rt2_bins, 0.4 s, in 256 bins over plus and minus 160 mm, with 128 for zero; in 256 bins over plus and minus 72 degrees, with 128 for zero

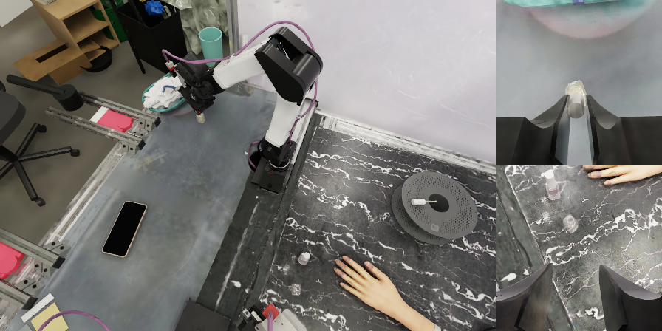R 126 -122 164, 38 78 -49, 91 -42 3, 46. L -328 387 64, -58 26 -78, 39 92 1, 15. Camera 76 -138 778, -19 46 -87, 93 37 -1

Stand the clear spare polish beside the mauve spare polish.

0 129 128 129 129 128 127 122 140 125 135 126 123 128 254
